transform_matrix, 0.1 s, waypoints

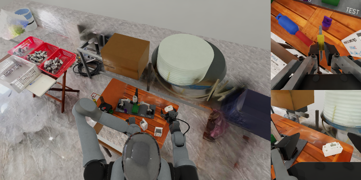R 542 -217 144, 95 14 -26, 15 -99 1, 98. L 410 74 73, 50 8 -86, 13 -99 -1, 14. Camera -110 4 1338, 57 3 -82, 3 -100 -2
right matrix: 0.260 0.151 0.954 0.542 0.046 -0.988 0.144 -0.217 0.964 0.007 -0.264 0.144; gripper: 0.098
left matrix: 0.858 0.133 0.497 0.410 0.109 -0.991 0.078 0.074 0.502 -0.013 -0.864 0.073; gripper: 0.014

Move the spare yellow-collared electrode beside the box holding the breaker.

left matrix: 0.853 0.133 0.505 0.411 0.103 -0.991 0.087 0.066 0.512 -0.022 -0.859 0.062; gripper: 0.000
